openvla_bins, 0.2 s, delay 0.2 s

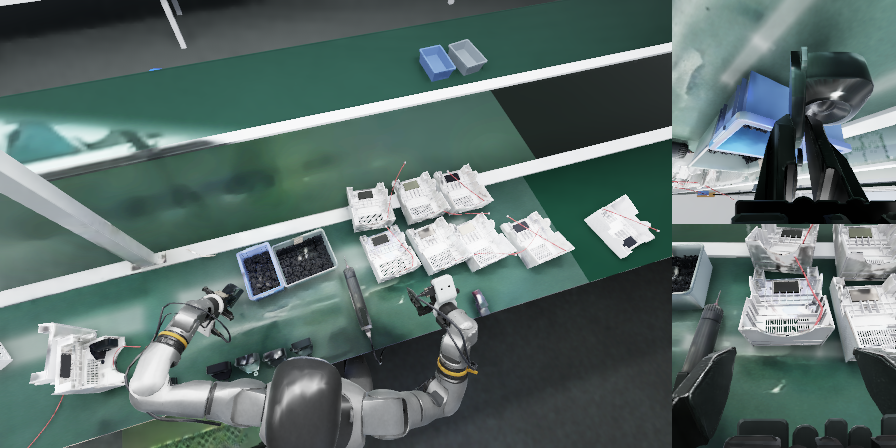R 239 169 874, -30 -41 86, 94 -29 19, 82. L -305 216 941, 23 0 97, -86 -47 20, 7. Camera 1031, 2 -42 -91

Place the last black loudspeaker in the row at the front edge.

128 128 128 128 128 128 255 124 129 128 123 115 103 0
